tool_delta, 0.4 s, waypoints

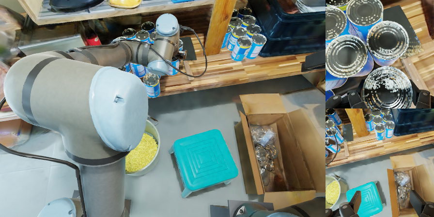R 371 348 275, 2 89 45, 100 1 -7, 87. L 20 674 626, 9 91 40, 98 0 -21, 75. Camera 763, -4 89 45, 100 4 0

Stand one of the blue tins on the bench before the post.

L497508461500500500477
